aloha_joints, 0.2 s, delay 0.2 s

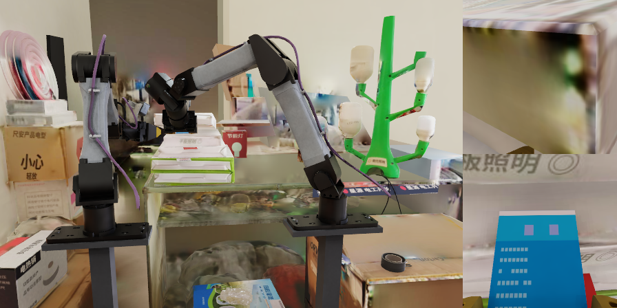R joints 57 116 96 -31 51 43, 380 88 195, 86 -9 -49, -9 -100 1, 45. L joints 8 113 61 41 66 9, 476 178 182, 53 -84 -8, -85 -53 3, 0. Camera -711 61 315, 98 -12 -18, -12 -99 0
[0.143, 1.969, 1.058, 0.707, 1.148, 0.157, 0.00, 0.993, 2.030, 1.676, -0.536, 0.884, 0.747, 0.48]

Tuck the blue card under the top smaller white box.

[0.143, 1.969, 1.058, 0.707, 1.148, 0.157, 0.00, 0.939, 2.124, 1.765, -0.478, 0.822, 0.666, 0.44]
